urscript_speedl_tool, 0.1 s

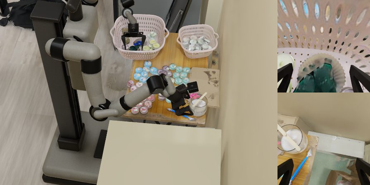R 222 1598 1201, 67 74 5, 8 -1 -100, 89. L -26 1741 1683, 2 74 -68, -100 0 -3, 82. Base. Camera 1782, 0 78 62, 100 0 0

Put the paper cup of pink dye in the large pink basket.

speedl(in_tool([0.000, 0.000, 0.000, 0.00, 0.00, 0.00]), a=5) # right
rq_move(0) # right
speedl(in_tool([0.101, -0.029, -0.103, 0.04, 0.02, 0.06]), a=5) # left
rq_move(19) # left
set_base([0.000, 0.000, 0.00])
